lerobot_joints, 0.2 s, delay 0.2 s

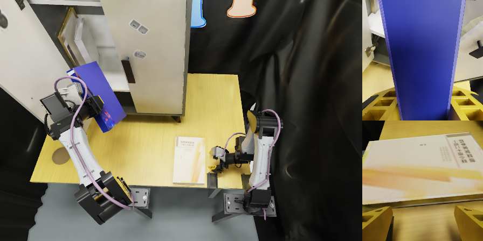R joints 0 144 35 24 -57 -82, 228 -122 63, 5 84 -54, 100 -7 -1, 73. L joints 39 66 59 -37 39 -2, 305 377 449, 83 -13 -55, 17 -87 46, 33. Camera -130 30 1160, 47 1 -88, 6 -100 2
{"right_j1.pos": -0.2, "right_j2.pos": 143.6, "right_j3.pos": 35.2, "right_j4.pos": 24.1, "right_j5.pos": -56.8, "right_j6.pos": -82.3, "right_grip.pos": 77, "left_j1.pos": 39.4, "left_j2.pos": 66.4, "left_j3.pos": 58.9, "left_j4.pos": -36.6, "left_j5.pos": 38.8, "left_j6.pos": -2.5, "left_grip.pos": 35}

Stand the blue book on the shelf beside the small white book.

{"right_j1.pos": -0.2, "right_j2.pos": 143.6, "right_j3.pos": 35.2, "right_j4.pos": 24.1, "right_j5.pos": -56.8, "right_j6.pos": -82.3, "right_grip.pos": 77, "left_j1.pos": 39.3, "left_j2.pos": 66.5, "left_j3.pos": 62.6, "left_j4.pos": -26.8, "left_j5.pos": 40.6, "left_j6.pos": -1.4, "left_grip.pos": 0}
